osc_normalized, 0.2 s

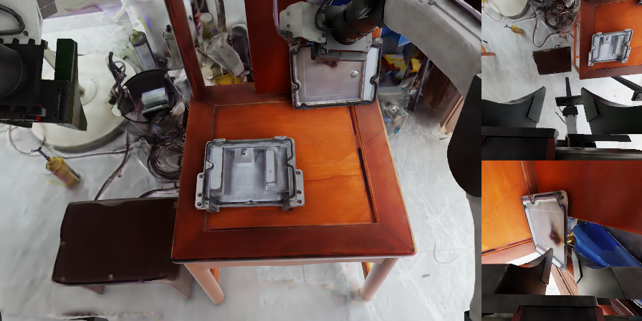R 538 -137 137, 47 29 -83, 87 -3 48, 41. L 285 297 296, 43 -5 -90, -13 -99 -1, 79. Camera -21 -5 691, 49 10 -86, 0 -99 -11

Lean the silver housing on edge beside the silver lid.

[-0.072, -0.068, 0.040, -0.001, 0.005, 0.001, 0.04, 0.045, -0.098, -0.077, 0.026, 0.035, -0.149, -0.70]
